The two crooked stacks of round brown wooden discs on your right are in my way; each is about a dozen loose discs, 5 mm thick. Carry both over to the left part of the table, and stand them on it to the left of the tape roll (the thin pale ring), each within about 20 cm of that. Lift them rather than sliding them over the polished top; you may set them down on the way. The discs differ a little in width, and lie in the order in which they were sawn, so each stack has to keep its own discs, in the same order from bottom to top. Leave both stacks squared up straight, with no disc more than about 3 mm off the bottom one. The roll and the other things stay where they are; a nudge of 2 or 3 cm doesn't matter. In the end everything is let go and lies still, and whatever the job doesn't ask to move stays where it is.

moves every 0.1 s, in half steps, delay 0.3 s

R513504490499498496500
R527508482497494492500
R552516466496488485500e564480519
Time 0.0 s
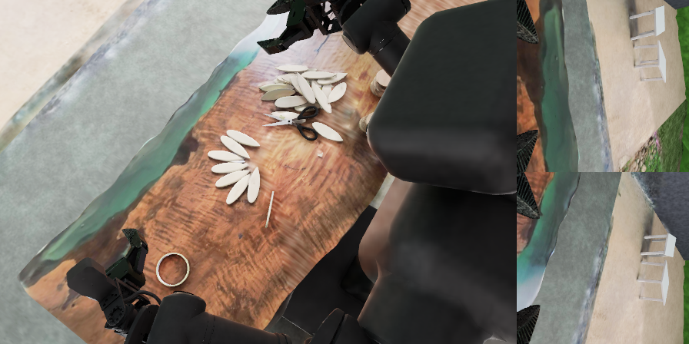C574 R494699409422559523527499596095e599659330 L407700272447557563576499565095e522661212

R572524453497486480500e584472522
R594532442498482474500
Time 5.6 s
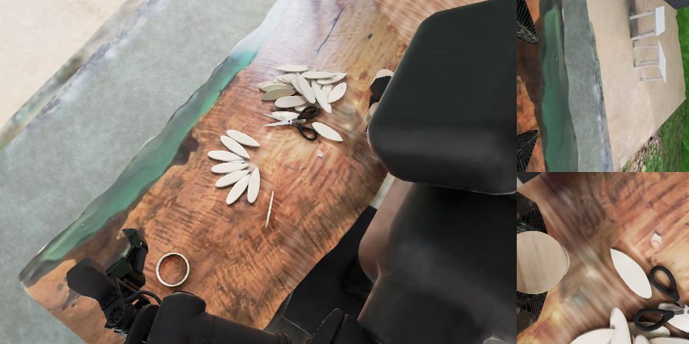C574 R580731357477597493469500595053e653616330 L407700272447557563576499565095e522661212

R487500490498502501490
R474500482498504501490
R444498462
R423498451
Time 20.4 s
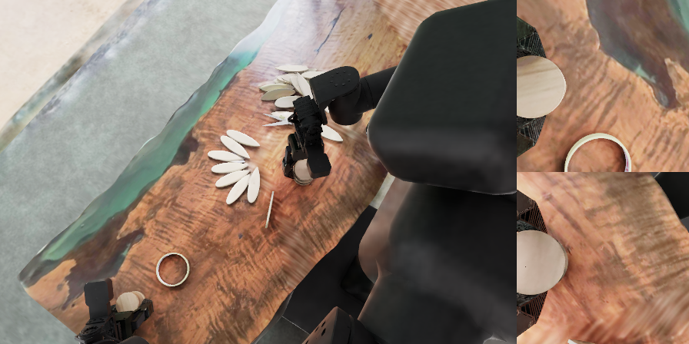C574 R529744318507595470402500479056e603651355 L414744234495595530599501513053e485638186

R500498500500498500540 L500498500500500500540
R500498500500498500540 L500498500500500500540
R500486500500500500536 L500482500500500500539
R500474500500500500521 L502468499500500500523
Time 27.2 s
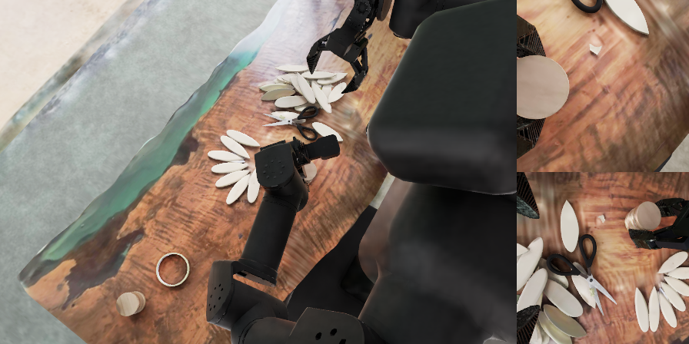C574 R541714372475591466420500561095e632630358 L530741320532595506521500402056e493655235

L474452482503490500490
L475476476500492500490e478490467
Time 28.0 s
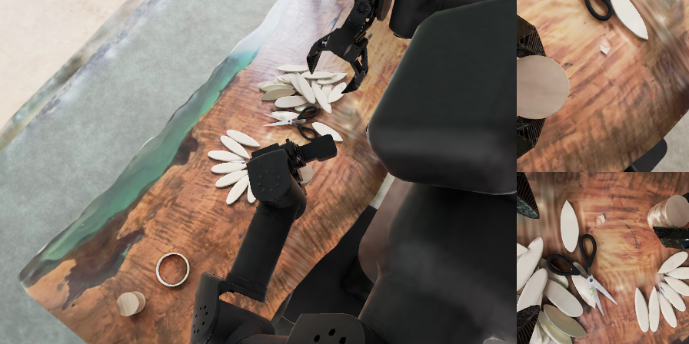C574 R541714372475591466420500561095e632630358 L525732315532595508526500404056e488653228

hold
hold
hold
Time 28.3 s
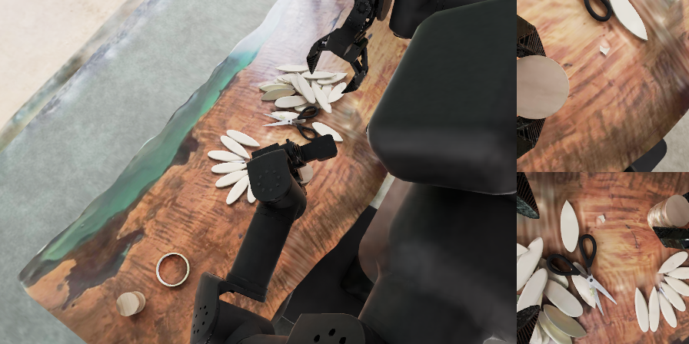C574 R541714372475591466420500561095e632630358 L525731315532594509527500404056e488653228

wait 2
L491500492500492500490
L484500482500484500490
L470502463500468500490
L460502450500458500490
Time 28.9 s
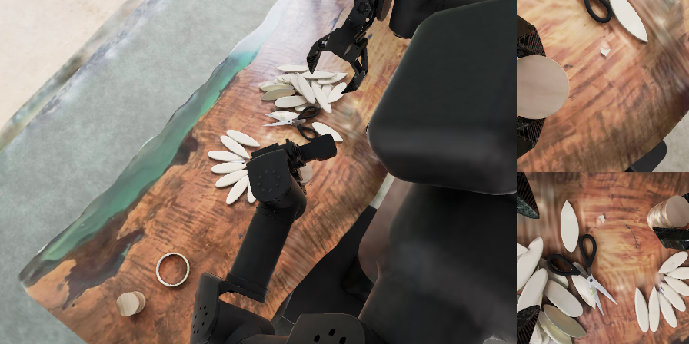C574 R541714372475591466420500561095e632630358 L524731315531595510529501404056e488653227

L452502436499448498490
L450502433499444498490
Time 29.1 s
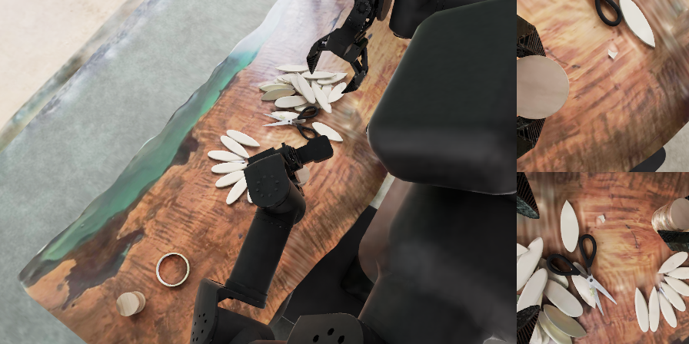C574 R541714372475591466420500561095e632630358 L520731313529595514539501408056e488653222

L448502427499442498490
L446502425499442498490
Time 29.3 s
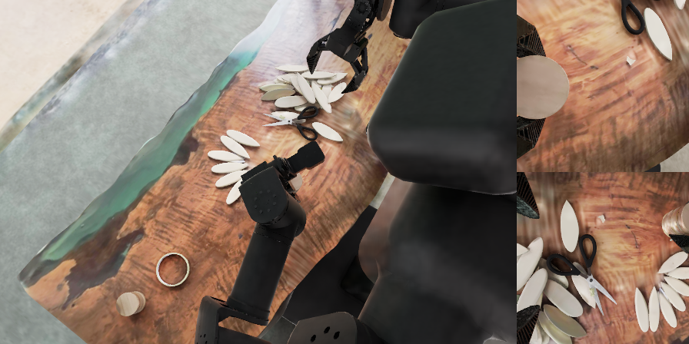C574 R541714372475591466420500561095e632630358 L514731307526595519555502417056e490653214

L441502422499442496490
L437502417500442497490
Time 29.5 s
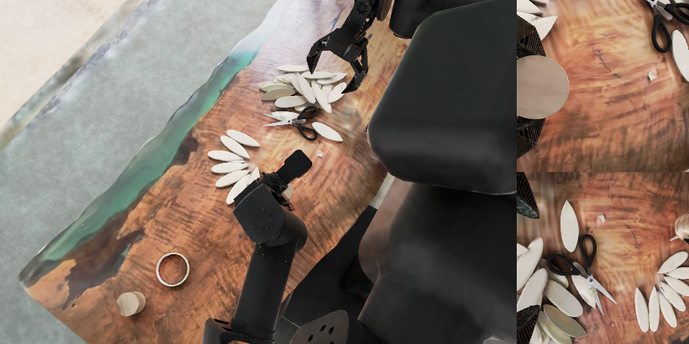C574 R541714372475591466420500561095e632630358 L506731298520595525575502434056e494653204

L427502410499442498490
L428502404498442497490
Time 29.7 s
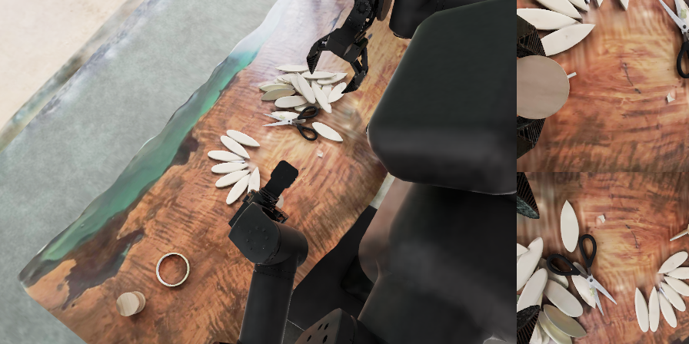C574 R541714372475591466420500561095e632630358 L499731291515594529587501451056e499651195

L418502401497446500490
L417502397499450498490
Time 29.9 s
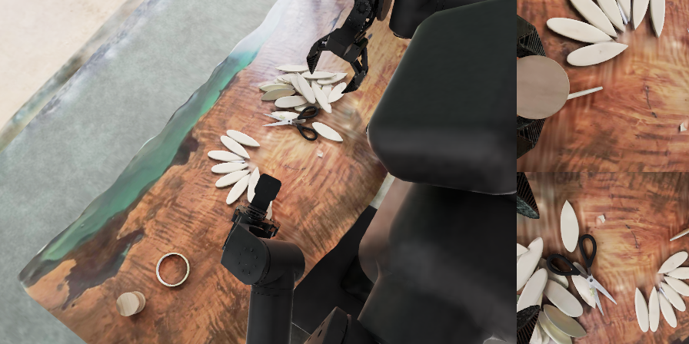C574 R541714372475591466420500561095e632630358 L494731285511594531594501465056e503650190

L413504395500456500490
L412502396498462501490
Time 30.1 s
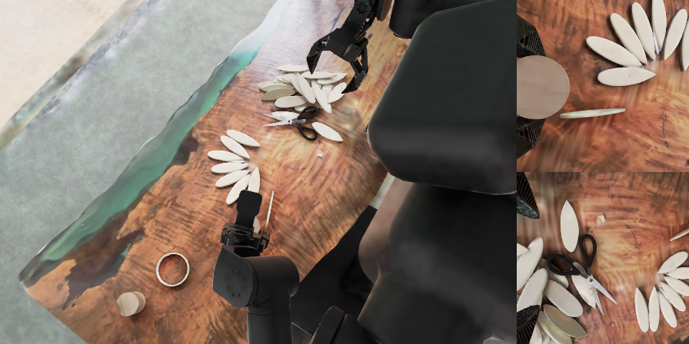C574 R541714372475591466420500561095e632630358 L483731273504594533599500488056e510647182

L415504397497472500490
L413504398499482498490
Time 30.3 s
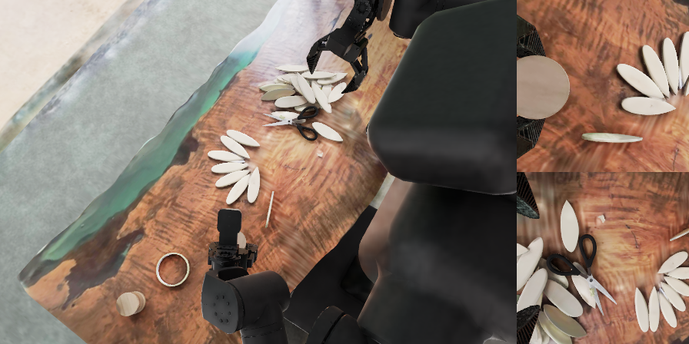C574 R541714372475591466420500561095e632630358 L476731266500594533600501499056e514646179

L413504395499494498490
L412504393497502500490
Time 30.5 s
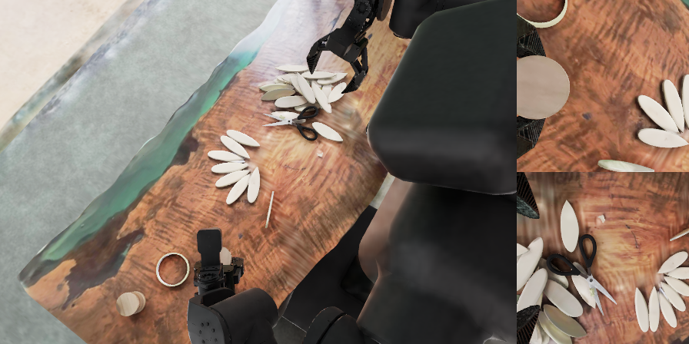C574 R541714372475591466420500561095e632630358 L467731256496594533600501510056e517643176

L414504392497506500490
L412502393497508500490
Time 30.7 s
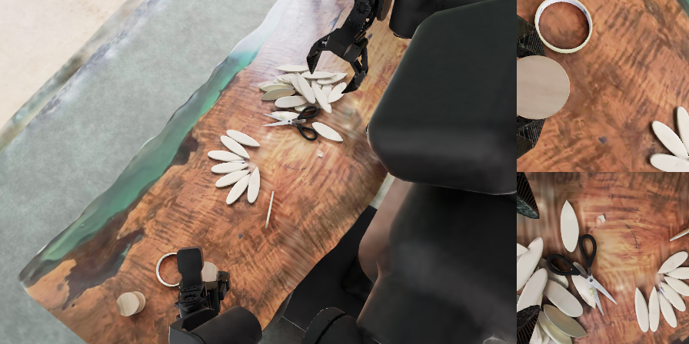C574 R541714372475591466420500561095e632630358 L456731244496594533599500512056e516639172

L420520400
L428538411
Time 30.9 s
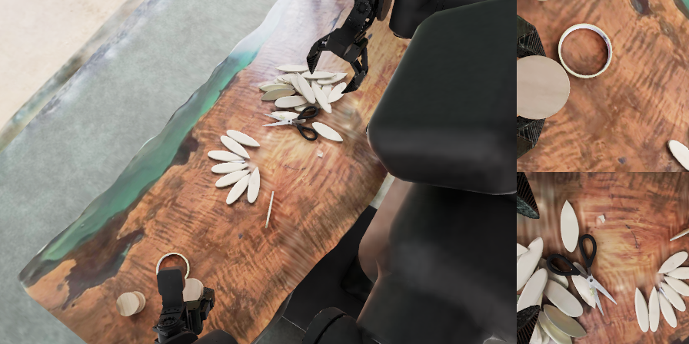C574 R541714372475591466420500561095e632630358 L450731237496594533600501510056e514637170

L460554447499494498490
L483560478499490498490
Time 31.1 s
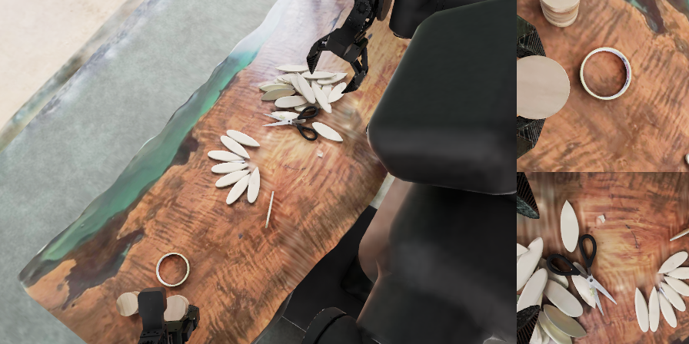C574 R541714372475591466420500561095e632630358 L441732227497595532600501507056e510634168

L502548499502492499490
L503532500
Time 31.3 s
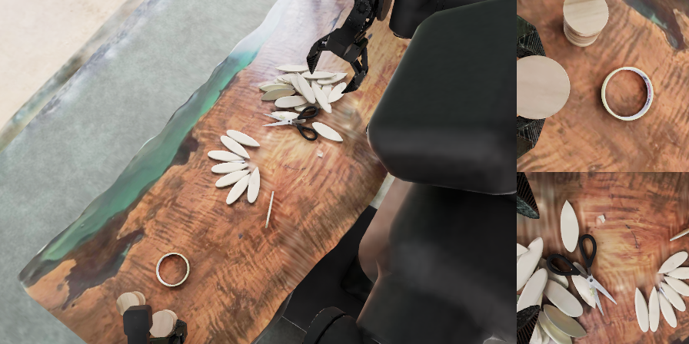C574 R541714372475591466420500561095e632630358 L435739220496595532599501510056e508636170

L501514502
L504506502
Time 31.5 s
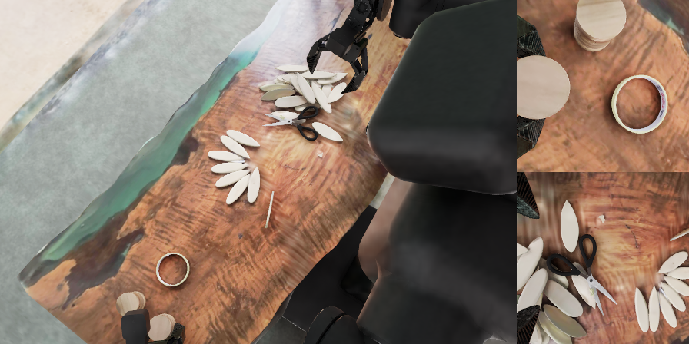C574 R541714372475591466420500561095e632630358 L435743220495595532599501513056e507637172

hold
hold
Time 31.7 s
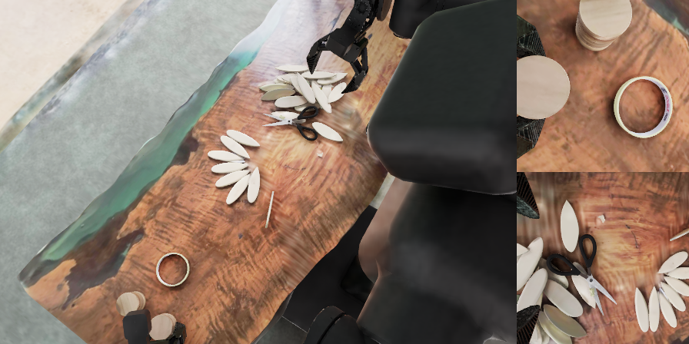C574 R541714372475591466420500561095e632630358 L435744220495595532599501513056e507638172

hold
hold
